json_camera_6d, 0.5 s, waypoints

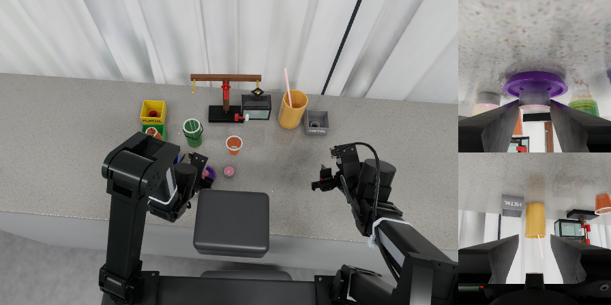R 279 39 804, -15 -39 91, -98 18 -9, 43. L -86 75 958, 29 -26 92, -91 -37 18, 33. Camera 920, 0 -45 -89
{"right": {"position": [0.279, 0.039, 0.804], "rotation": [0.126, 0.904, 0.408, -0.980, 0.176, -0.089], "gripper": 0.043}, "left": {"position": [-0.086, 0.075, 0.958], "rotation": [-0.293, 0.892, 0.346, -0.910, -0.370, 0.185], "gripper": 0.033}}

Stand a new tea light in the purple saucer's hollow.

{"right": {"position": [0.257, 0.034, 0.822], "rotation": [0.181, 0.885, 0.430, -0.951, 0.269, -0.151], "gripper": 0.044}, "left": {"position": [-0.085, 0.077, 0.965], "rotation": [-0.296, 0.889, 0.348, -0.908, -0.376, 0.188], "gripper": 0.027}}
